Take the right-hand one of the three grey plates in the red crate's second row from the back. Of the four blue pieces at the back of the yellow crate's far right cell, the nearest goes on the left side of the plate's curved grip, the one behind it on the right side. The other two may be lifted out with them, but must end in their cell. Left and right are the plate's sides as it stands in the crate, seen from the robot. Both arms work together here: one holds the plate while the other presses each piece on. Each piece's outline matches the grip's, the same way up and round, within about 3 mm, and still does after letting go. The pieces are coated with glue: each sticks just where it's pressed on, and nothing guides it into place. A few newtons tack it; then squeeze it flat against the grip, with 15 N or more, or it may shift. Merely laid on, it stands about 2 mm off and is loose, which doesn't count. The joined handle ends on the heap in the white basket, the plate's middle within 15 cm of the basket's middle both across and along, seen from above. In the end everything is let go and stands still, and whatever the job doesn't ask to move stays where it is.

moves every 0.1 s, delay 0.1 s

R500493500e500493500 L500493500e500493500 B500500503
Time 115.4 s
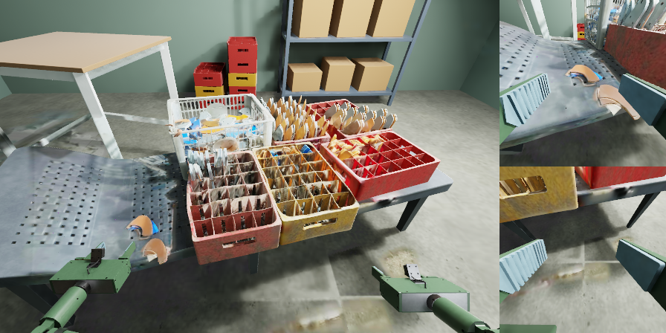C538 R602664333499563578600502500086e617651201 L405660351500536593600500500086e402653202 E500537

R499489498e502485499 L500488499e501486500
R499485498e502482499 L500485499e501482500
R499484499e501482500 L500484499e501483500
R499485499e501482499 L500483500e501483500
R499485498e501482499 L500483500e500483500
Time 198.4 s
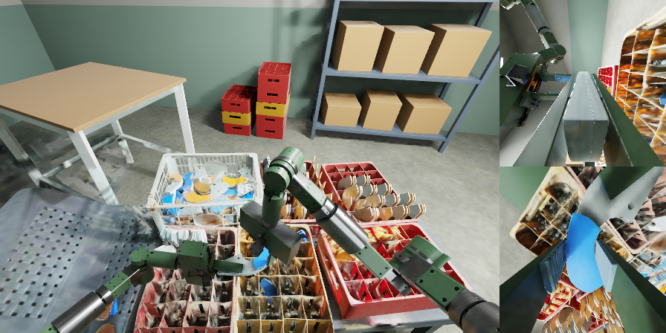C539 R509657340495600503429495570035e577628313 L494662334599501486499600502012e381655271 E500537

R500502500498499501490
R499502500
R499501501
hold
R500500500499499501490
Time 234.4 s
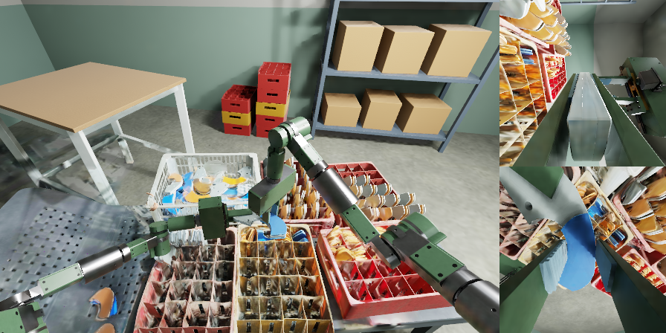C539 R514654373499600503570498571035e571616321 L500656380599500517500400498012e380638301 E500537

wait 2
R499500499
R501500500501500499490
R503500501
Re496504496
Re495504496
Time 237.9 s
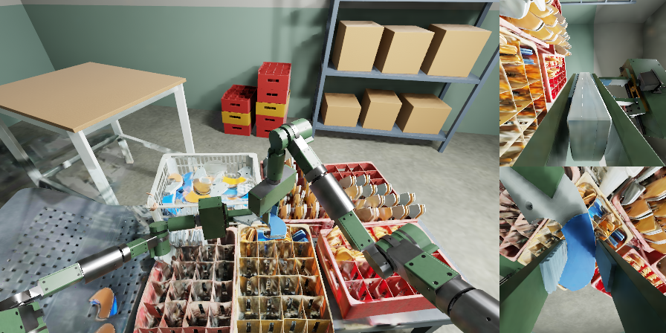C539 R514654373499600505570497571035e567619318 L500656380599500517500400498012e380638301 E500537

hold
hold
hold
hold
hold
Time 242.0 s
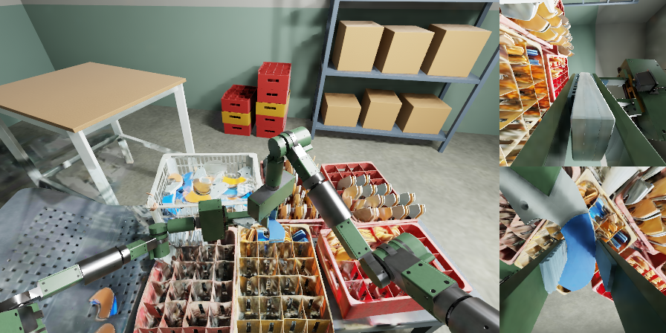C539 R514659373498600505570497571035e565622315 L500659380598502517503400497013e380638301 E500537

hold
hold
hold
hold
hold
R501502500
R502502500
R502502500
R502503500
R502502500
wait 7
R500496500
R500492501
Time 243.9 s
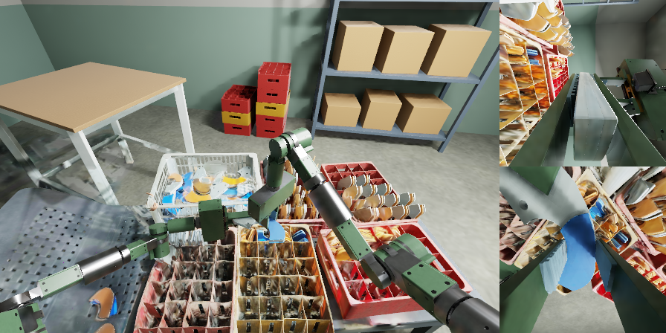C539 R514659373498600505570498571035e566622315 L500659379598502517502400497014e380638301 E500537

R500490501
R500490500
R501492501
R500493501
R500495500
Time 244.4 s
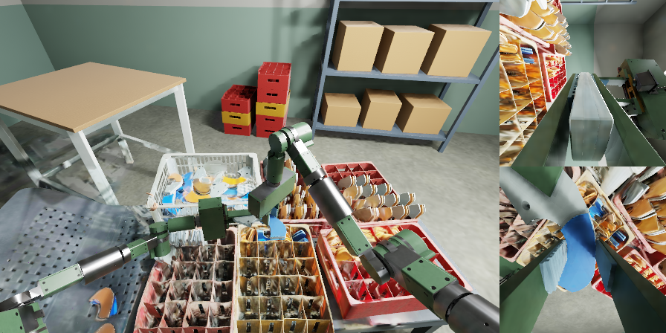C539 R514656373499600505570498571035e565621316 L500656379599500517500400498013e380638301 E500537

R500497500
R500498500e495500498
Re495501498
hold
hold
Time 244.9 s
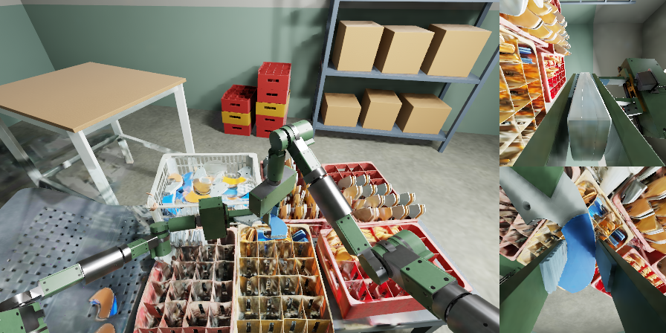C539 R515655373499600504570498571035e564620316 L501655379599499517500400498012e381638301 E500537

hold
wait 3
R500500500500500500514
R499499500
R499497500500500500509
R500494500
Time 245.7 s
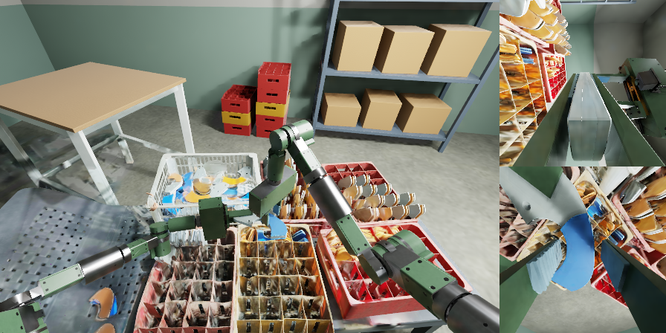C539 R515655373499600505570497571048e564620316 L501656379599500517500400498012e381638301 E500537

R500487500
R499482499
R499483499
R500486499
R500492500
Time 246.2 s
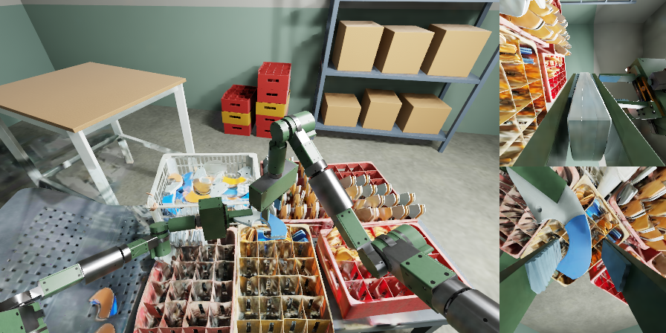C539 R515648373499600505570497571050e564618317 L501656379599500517500400498012e381638301 E500537

R499498500
hold
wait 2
R513487497 L500503500
R526474495 L499505500500500501490
R541472491 L499504499
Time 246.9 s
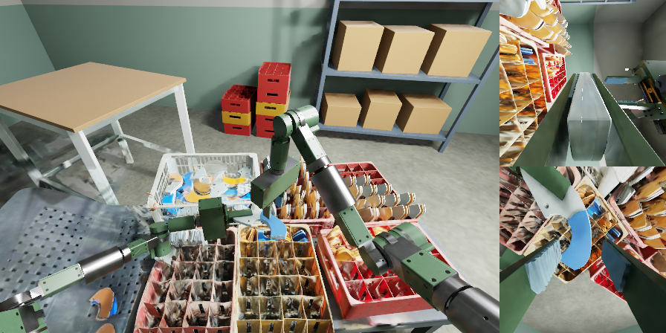C539 R516644371499600504570498572050e564617318 L501656379599500517500400498012e381638301 E500537

R551473485
R553472485 L499499501
R555471487 L498497503499498499490
R542478492 L491490511497492497490
R526487496 L484484518495487495490
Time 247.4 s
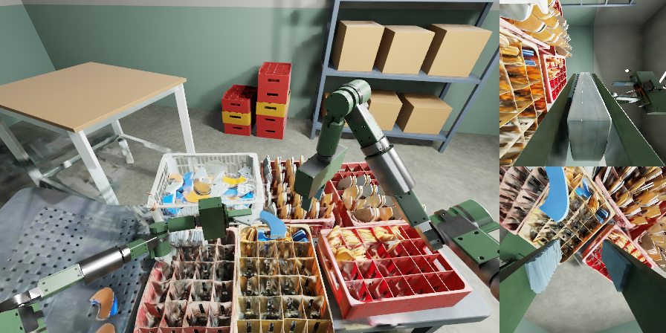C539 R544627364498600505570498571050e595609327 L500655381598499520500400499012e380639299 E500537

R512495497 L477479523493482493490
R504499499499501498500 L473474527492478492490
R500500501 L473474529491477492490e495514475
L474473528491478491490e505515477
L474480531491479496490
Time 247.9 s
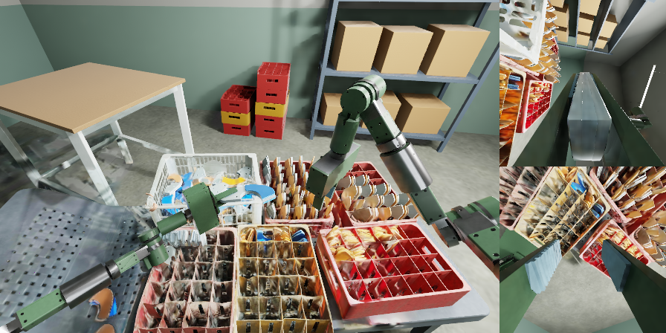C539 R548626363498600505571497571050e602607327 L488644394585492552486401509012e376646288 E500537

R501498499 L474486533490480501490
R500498500 L473498537489481508490
L474509539487483514490
L473510541487484516490
R501499499 L472509542487484516490e514480532
